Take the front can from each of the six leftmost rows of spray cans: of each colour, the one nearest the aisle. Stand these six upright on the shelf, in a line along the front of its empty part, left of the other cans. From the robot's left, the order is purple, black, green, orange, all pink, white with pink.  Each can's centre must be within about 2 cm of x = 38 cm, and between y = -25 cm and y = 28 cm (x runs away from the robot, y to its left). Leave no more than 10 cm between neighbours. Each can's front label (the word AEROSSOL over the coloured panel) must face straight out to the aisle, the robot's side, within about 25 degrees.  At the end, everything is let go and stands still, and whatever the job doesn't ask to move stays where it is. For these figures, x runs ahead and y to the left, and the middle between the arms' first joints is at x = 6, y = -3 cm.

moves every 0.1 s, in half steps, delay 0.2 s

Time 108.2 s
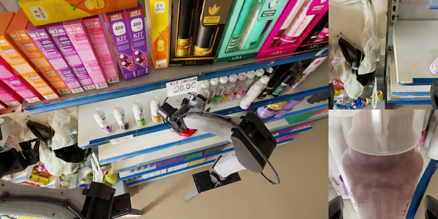C557 R545652362562525574577499436081 L394612294477556580596500528098

hold
R498502500498484502500
R500502500498466502500
R507496495488454488500
R509500494477446468500
R504514499474442461500
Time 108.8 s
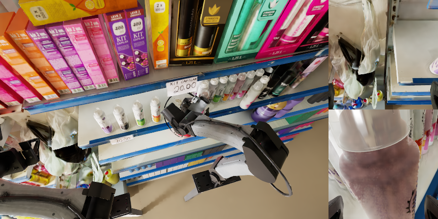C557 R543651362552524582581517443081 L394612294477556580596500528098

R495520503476440463500
R487516506481438470500
R480514509486434477500
R476512508491432482500
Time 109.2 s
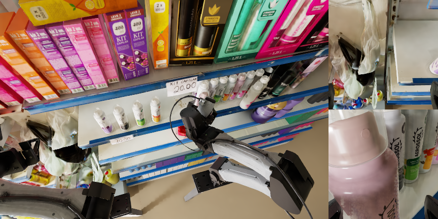C557 R546651362533524591593509464081 L394612294477556580596500528098

R468510507492430486500
R462508506494444489500
R461504503495460491500
R467506502497472493500
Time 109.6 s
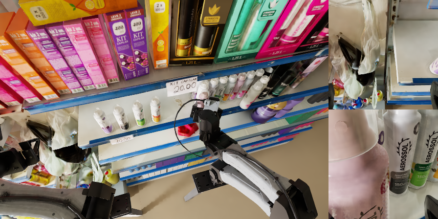C557 R548651363511525596599503487081 L394612294477556580596500528098

R480506500497484495500
R487506502498490498500
R490502500500492498500
R494502501500494498500
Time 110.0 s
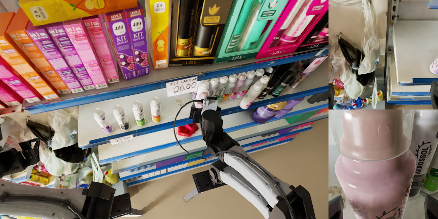C557 R544651363501526597600500499081 L394612294477556580596500528098

hold
hold
hold
hold
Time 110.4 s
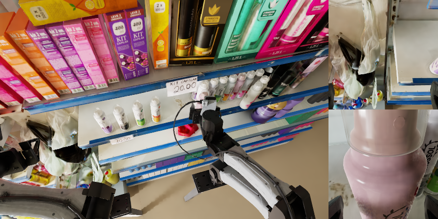C557 R543652363498526596600499502081 L394612294477556580596500528098

hold
R502500500500502502460
R502500500500502502460
R502500500500500502460
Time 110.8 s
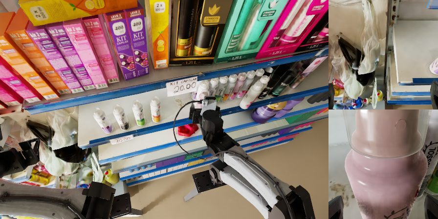C557 R543652363498526597600499502071 L394612294477556580596500528098

R500500500500500502460
R500500500500500502460
R500500500500500500460
R500494500
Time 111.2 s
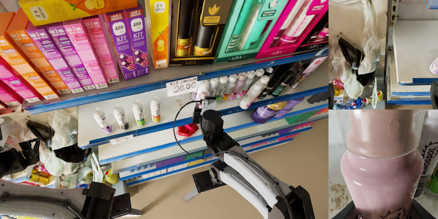C557 R543652363498526597600499502044 L394612294477556580596500528098

R500488500
R500480500
R498474500
R498474502
R497474504
R497474504
